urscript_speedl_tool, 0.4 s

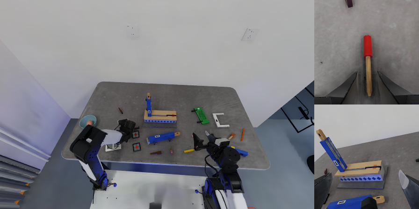R 239 631 319, -36 18 92, 88 39 27, 89. L -210 869 489, -18 70 69, 97 0 25, 26. Camera 890, 1 77 64, 100 -1 0

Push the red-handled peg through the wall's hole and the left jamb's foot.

speedl(in_tool([0.000, 0.000, 0.000, 0.00, 0.00, 0.00]), a=5) # right
rq_move(0) # right
speedl(in_tool([0.000, 0.000, 0.018, 0.00, 0.00, 0.00]), a=5) # left
rq_move(182) # left
